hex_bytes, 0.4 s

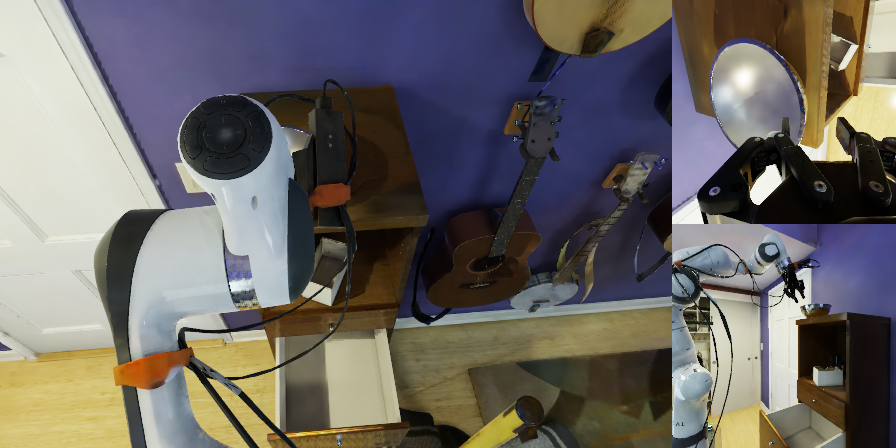R -97 495 427, -5 84 54, 6 54 -84, 50. Camera 1204, 0 79 61, 100 0 0

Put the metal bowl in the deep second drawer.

7C97B294D7C18097F06D8
